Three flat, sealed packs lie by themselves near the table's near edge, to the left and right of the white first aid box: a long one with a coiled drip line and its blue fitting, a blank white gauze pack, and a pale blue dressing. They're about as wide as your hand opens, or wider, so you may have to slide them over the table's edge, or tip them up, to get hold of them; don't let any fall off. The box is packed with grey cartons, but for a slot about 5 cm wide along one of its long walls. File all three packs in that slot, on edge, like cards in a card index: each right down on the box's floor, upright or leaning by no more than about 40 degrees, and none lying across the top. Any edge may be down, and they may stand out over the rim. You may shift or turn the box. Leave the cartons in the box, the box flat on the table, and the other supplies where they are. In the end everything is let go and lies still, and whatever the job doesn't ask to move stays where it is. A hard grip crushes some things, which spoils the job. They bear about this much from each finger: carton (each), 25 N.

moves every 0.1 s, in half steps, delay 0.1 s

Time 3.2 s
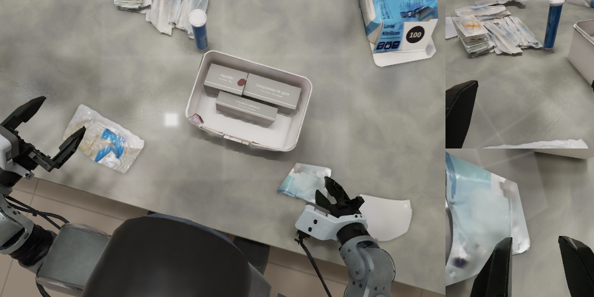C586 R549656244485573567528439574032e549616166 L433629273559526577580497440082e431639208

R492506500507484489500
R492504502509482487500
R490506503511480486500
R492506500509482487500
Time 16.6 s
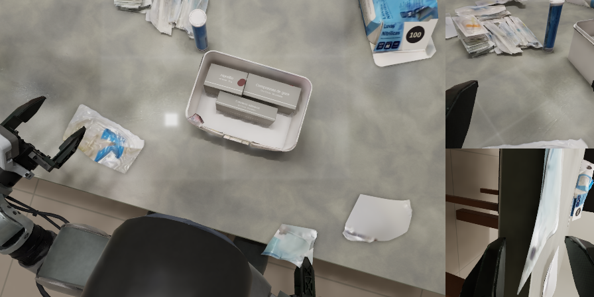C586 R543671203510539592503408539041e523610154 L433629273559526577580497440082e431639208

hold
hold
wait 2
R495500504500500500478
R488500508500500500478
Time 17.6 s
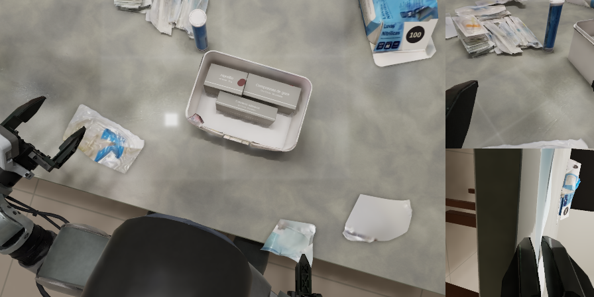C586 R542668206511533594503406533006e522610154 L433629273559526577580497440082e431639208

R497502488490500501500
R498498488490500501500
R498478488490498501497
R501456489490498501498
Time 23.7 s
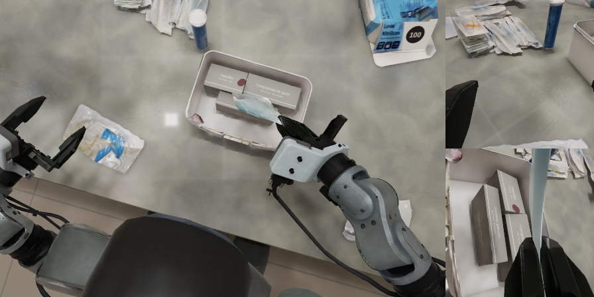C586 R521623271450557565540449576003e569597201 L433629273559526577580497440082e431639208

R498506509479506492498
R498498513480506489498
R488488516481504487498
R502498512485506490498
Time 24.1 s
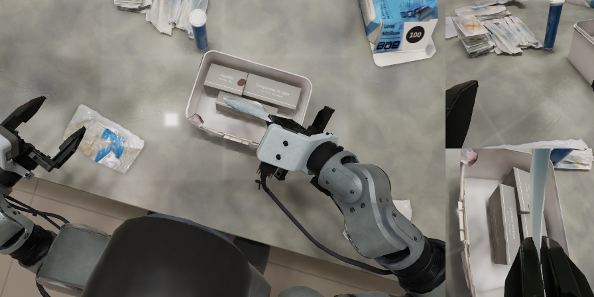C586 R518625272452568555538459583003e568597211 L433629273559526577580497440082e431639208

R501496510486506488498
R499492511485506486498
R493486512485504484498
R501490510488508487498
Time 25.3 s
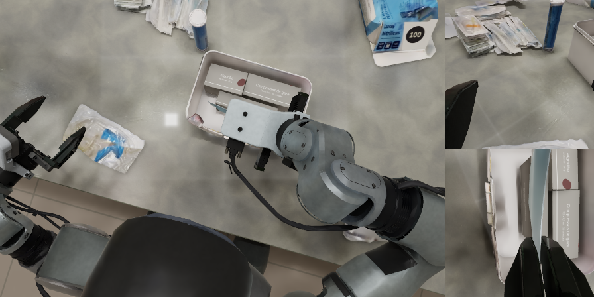C586 R514627270475592529531479593003e557587233 L433629273559526577580497440082e431639208

R502490506492504481498
R497490505492502479498
R497486505491504478498
R502486508492504473498
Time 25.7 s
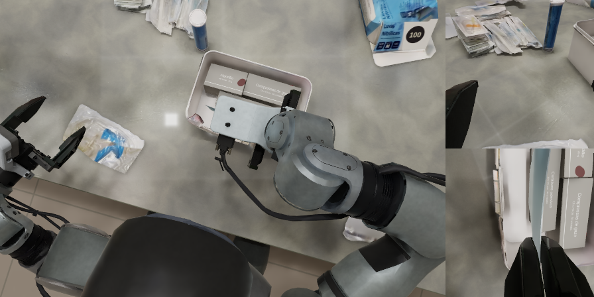C586 R514628268487597520529485594003e551580237 L433629273559526577580497440082e431639208

R502486508492504473498e447446512
R504484513496504474498e451446504
R503488510498504486498
R499490511503502495498
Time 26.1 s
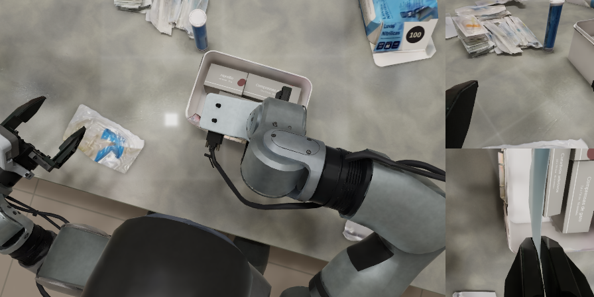C586 R514628268502599512528488595003e544574240 L433629273559526577580497440082e431639208

R498482513508502498498
R496480516510500499498
R496478516510500499498
R496478516510500499498
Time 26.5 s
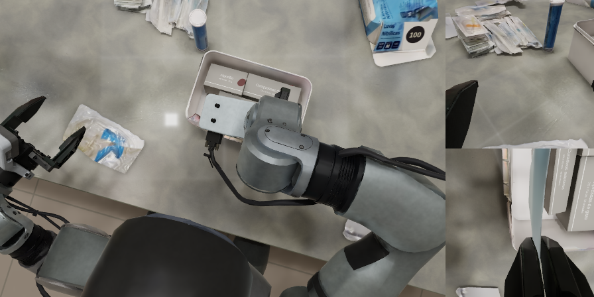C586 R515629267503599510528489595003e543573240 L433629273559526577580497440082e431639208

R498484513508500500498
R498492509
R498494507
R499494504
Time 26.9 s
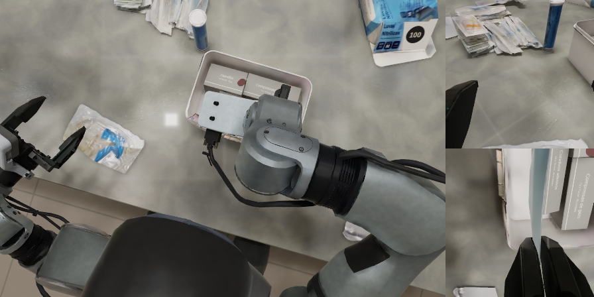C586 R514627268504599512528487595003e542572240 L433629273559526577580497440082e431639208

R499496504
hold
hold
hold
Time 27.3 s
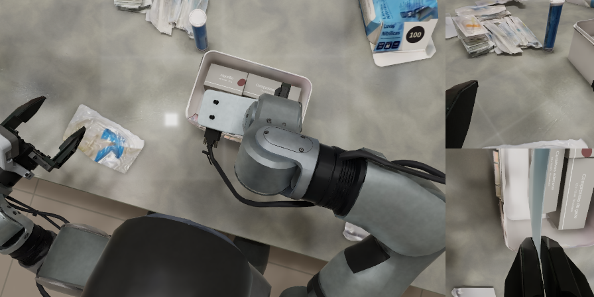C586 R514626269504599513528486595003e542572240 L433629273559526577580497440082e431639208

hold
R500512500
R500524500
R499534498502500499498
R498536494
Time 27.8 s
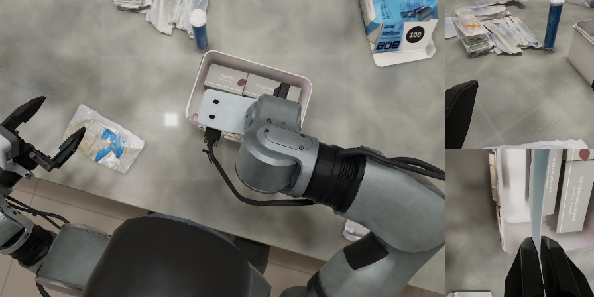C586 R514629270503599515528484595003e542574240 L433629273559526577580497440082e431639208

R498536492500500500498e500512506
R498534494502500499498e499504502
R500538492
R502528491
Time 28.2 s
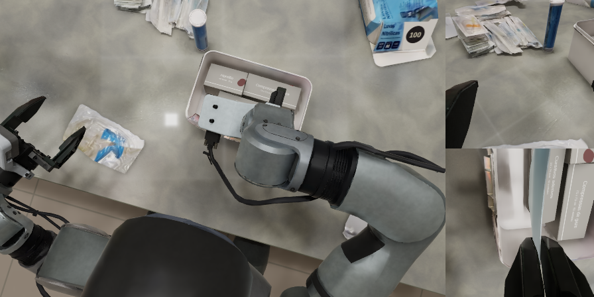C586 R514634270504598519527481594003e543577242 L433629273559526577580497440082e431639208

R500530494498500499498
R500532494
R500538494499500498498e497504503
R500536494e496498501
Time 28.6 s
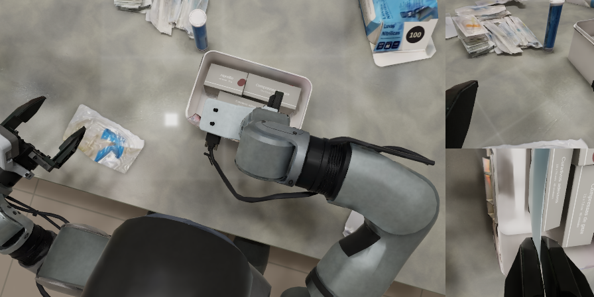C586 R514639270505598520527480594003e543579243 L433629273559526577580497440082e431639208

R500536492
R502534493
R502530493498502501498
R501526498
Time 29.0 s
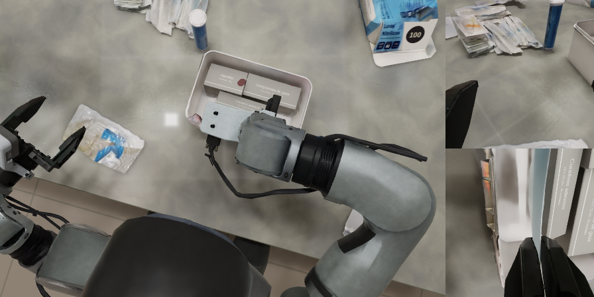C586 R515644271505598521527479594003e542580243 L433629273559526577580497440082e431639208

R501524496e495500504
R500522494e492498502
R502522493
R500522494
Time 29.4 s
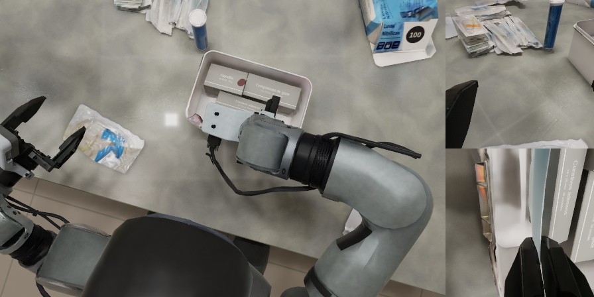C586 R515647271505597522527478594003e542581243 L433629273559526577580497440082e431639208

R500518494
R501516496
R503514495
R501514498
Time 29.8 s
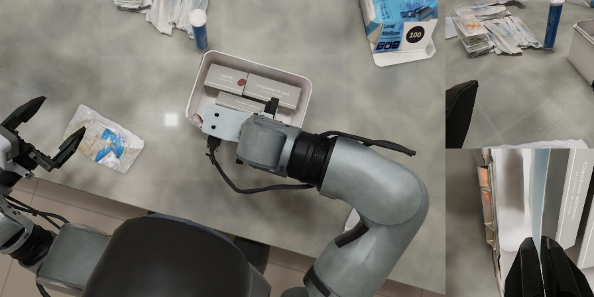C586 R515649271505598520528479594003e542582244 L433629273559526577580497440082e431639208

R501514498
R501514498
R503514497
R503514497
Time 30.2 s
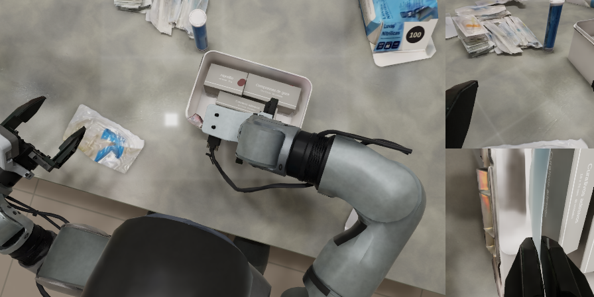C586 R515651271505598520528479594003e541583244 L433629273559526577580497440082e431639208

R503514497
R501514498
R501514498
R501514498
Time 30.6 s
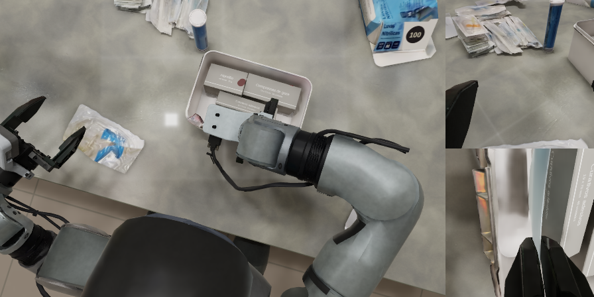C586 R515652271505598520528479594003e541584244 L433629273559526577580497440082e431639208

R501512498
R501510498
R503508495
R503506495
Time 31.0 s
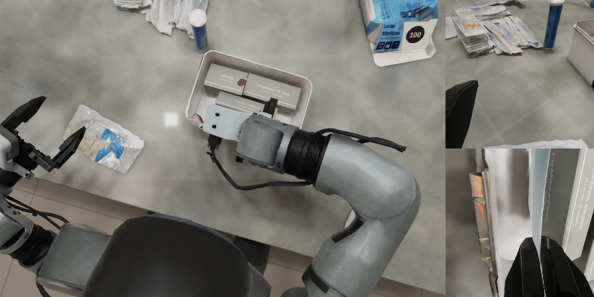C586 R515653272505598520528479594003e541585245 L433629273559526577580497440082e431639208

R503506495
R503506495
R501504496
R499502496
hold
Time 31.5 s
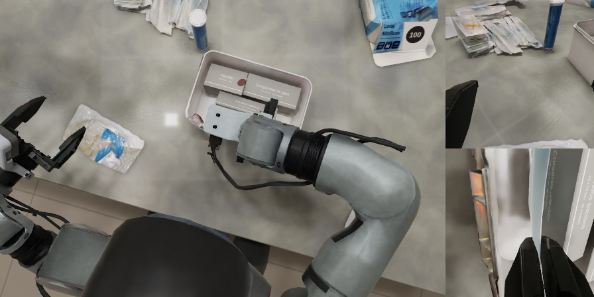C586 R515654271505598520528479594003e541585245 L433629273559526577580497440082e431639208

hold
R500500500500500500514
R501498502500500500511
R501496502500500500507
R502492501
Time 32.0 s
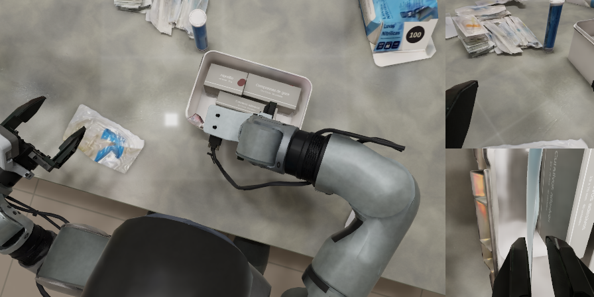C586 R515654271505598520528480594013e541585245 L433629273559526577580497440082e431639208

R502476501
R502462499
R498438492
R494422485
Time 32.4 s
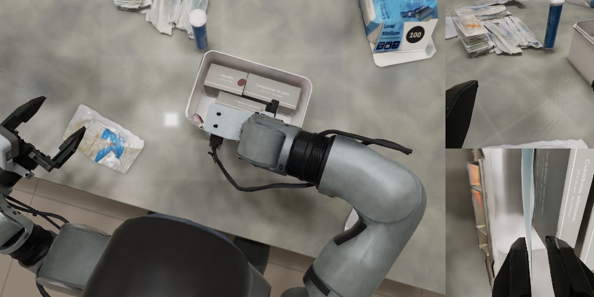C586 R515650272506598521527478594013e542582244 L433629273559526577580497440082e431639208

R496442487
R497474490
R499496496
hold
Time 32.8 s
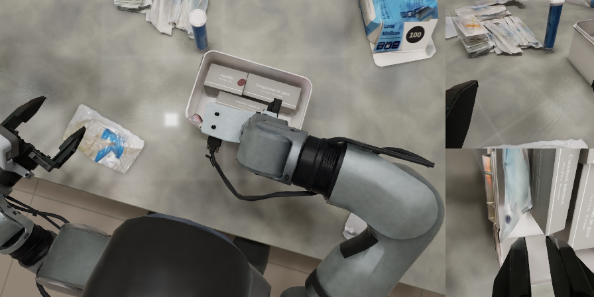C586 R515642270506598520527479594013e542576242 L433629273559526577580497440082e431639208

R499496502
R499496502
R499496502
hold
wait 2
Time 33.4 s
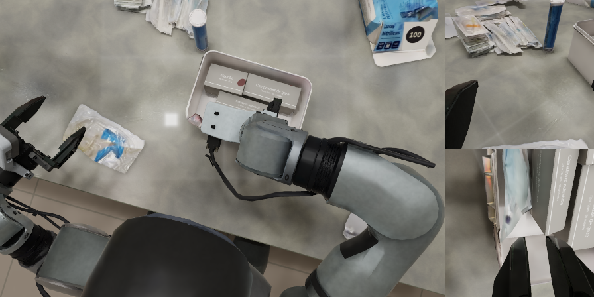C586 R515641270505598520527479594013e542576242 L433629273559526577580497440082e431639208

hold
R493498506498500515518
R488496514499500532518
R487494525502498543509
R482494524505496544500
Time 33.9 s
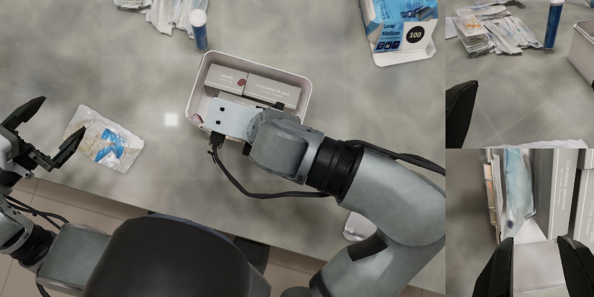C586 R514641271494598518532485593030e546577239 L433629273559526577580497440082e431639208

R484492524507494546500
R486490523509494545500
R492488523514494546500
R495486525516494545500
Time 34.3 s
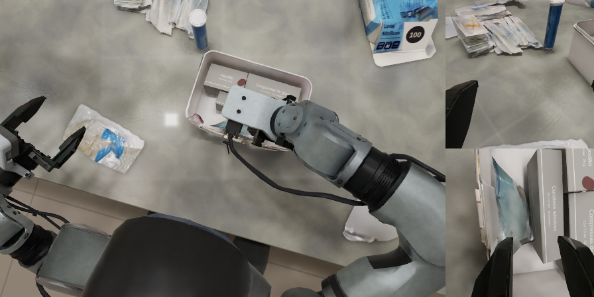C586 R513640274468592521537492593030e555581233 L433629273559526577580497440082e431639208

R507482523519494542500
R509480522523494541500
R515482516526494538500e532540455
R519482515527496536500e529540456
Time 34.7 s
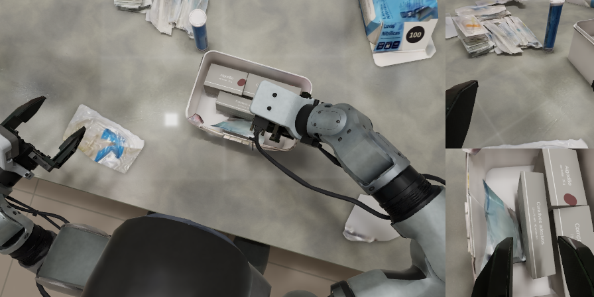C586 R516639277445578529539494592030e562586226 L433629273559526577580497440082e431639208

R514480512526494526500
R514478511527494519500
R518484505525496520500
R526488503525500520500
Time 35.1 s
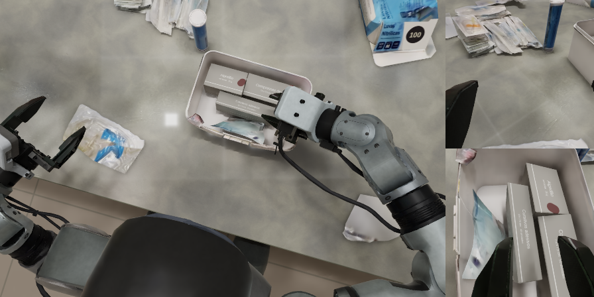C586 R520637279433564538540488591030e566592219 L433629273559526577580497440082e431639208

R513488502519498513500
R515488500520498511500
R520492496520498511500
R529496491522500512500
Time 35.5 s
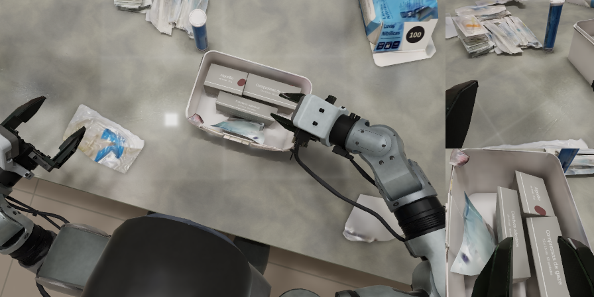C586 R524636279429554545542482589030e567594215 L433629273559526577580497440082e431639208

R525492493522500512500
R525492493523500508500
R524494491523500506500
R528496488523502506500
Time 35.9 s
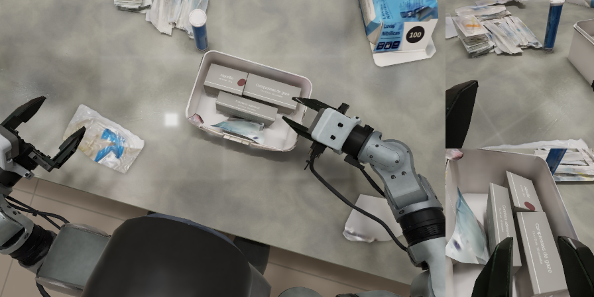C586 R529636278426544551545475586030e568597212 L433629273559526577580497440082e431639208

R528496488523502506500
R524496489520502504500
R521498487520502503500
R520502484517502501500
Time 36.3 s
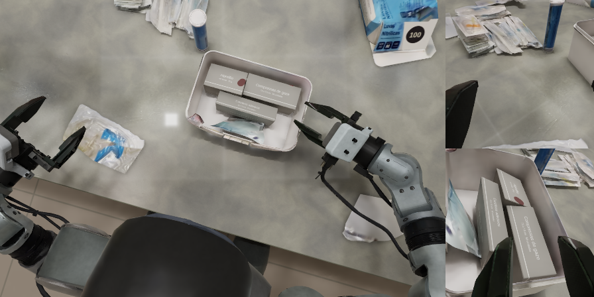C586 R534636276427536558547466581030e568599209 L433629273559526577580497440082e431639208

R523504481519502501500
R523504481519502501500
R523502481519504501500
R518500482515502500500
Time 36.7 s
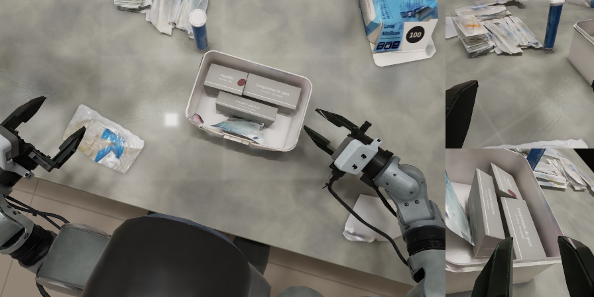C586 R539637273428530563549457576030e568601207 L433629273559526577580497440082e431639208

R515504481512502498500
R517506480512502498500
R520510475512504497500
R520510475513504496500
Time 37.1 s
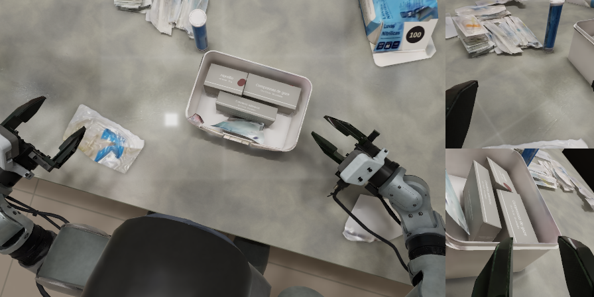C586 R543638270430526567550451571030e568603205 L433629273559526577580497440082e431639208

R522510475513504496500e498520480
R522510475513504496500
R516502483512504497500
R513502481511502495500
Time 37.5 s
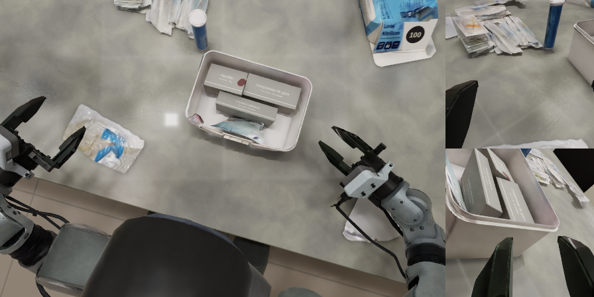C586 R547640267433523571551444566030e568606202 L433629273559526577580497440082e431639208

R514510477508504493500
R519514471508504491500
R519514471506504492500
R519514471507504494500
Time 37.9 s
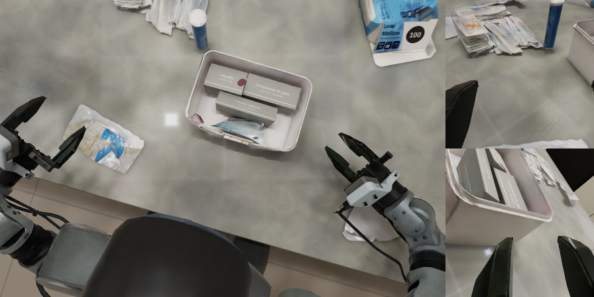C586 R550641264436522574549438561030e567607200 L433629273559526577580497440082e431639208

R518514470508506493500
R515512473507504494500
R515512473504504493500
R515514473503504491500
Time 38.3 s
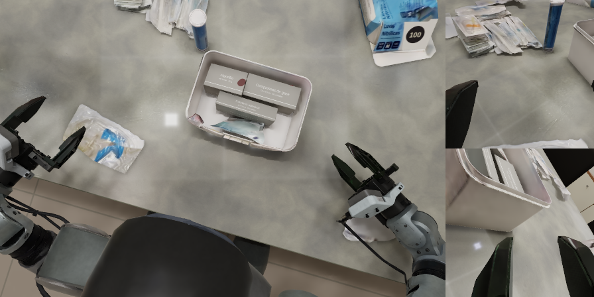C586 R554643260440521577548432556030e567609198 L433629273559526577580497440082e431639208

R516518468503506489500
R516516470503506489500e493512471
R514516471503506489500e491514471
R520510475505506488500
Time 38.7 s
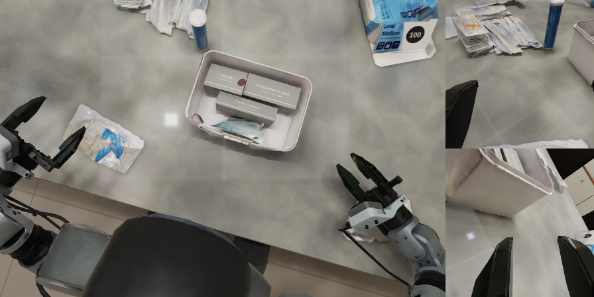C586 R557645255444523580546428553030e566610195 L433629273559526577580497440082e431639208

R515508479503504491500
R514510477502504491500
R512516471499506490500
R514518469498506488500
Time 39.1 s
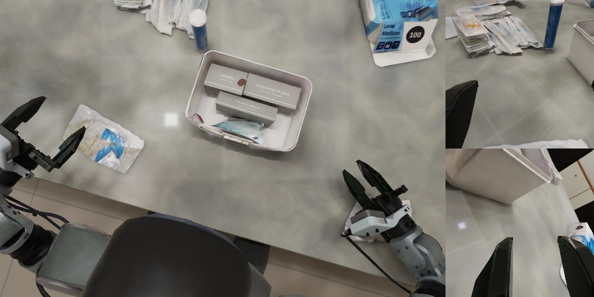C586 R560647252449525583542424549030e565611191 L433629273559526577580497440082e431639208

R516518470498506486500
R514514471500506485500
R511514474498506488500
R511514474498506488500
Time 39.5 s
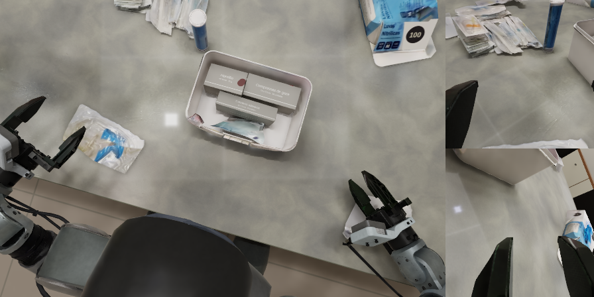C586 R564649247456529585538420547030e564611187 L433629273559526577580497440082e431639208

R513514475498506486500
R516516470495508485500
R516516470495508485500
R515514473495506485500
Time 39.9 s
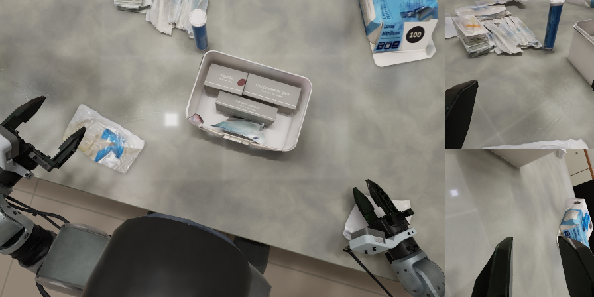C586 R567651243463534586533418546030e563610183 L433629273559526577580497440082e431639208

R515512473495506485500
R516514470493508483500
R518514470490508482500
R519514471490508482500
